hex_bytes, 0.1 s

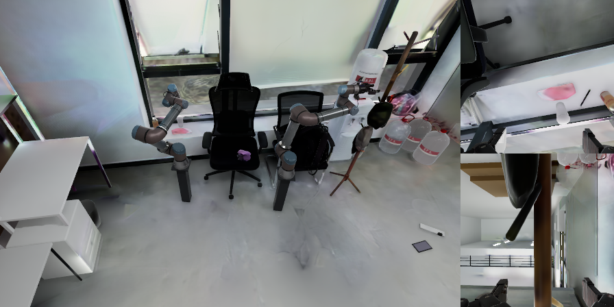R 1236 1024 1905, 99 -2 11, -11 0 99, 87. L -460 1355 2096, 3 88 47, -100 -1 9, 88. Camera 2319, 2 69 73, 100 -2 0

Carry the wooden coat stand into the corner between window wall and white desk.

8008008FF800800800016800800800800800800000
